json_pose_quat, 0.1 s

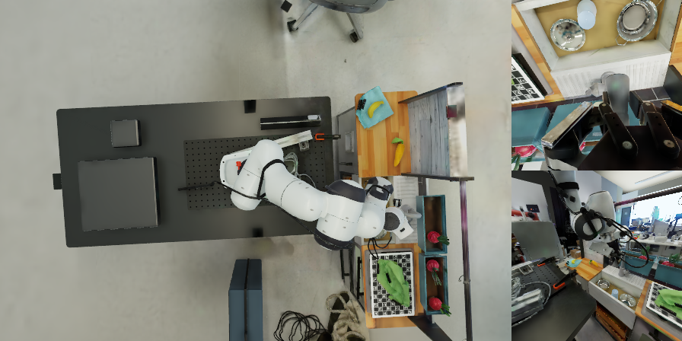R 604 -192 164, 38 -4 -93, 13 99 1, 31. Camera 12 62 2009, -1 -3 -100, 100 -1 -1
{"arm": {"position": [0.604, -0.192, 0.164], "rotation": [0.192, 0.066, 0.979, -0.008], "gripper": 0.031}}

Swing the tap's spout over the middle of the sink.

{"arm": {"position": [0.610, -0.205, 0.162], "rotation": [0.190, 0.045, 0.981, -0.008]}}
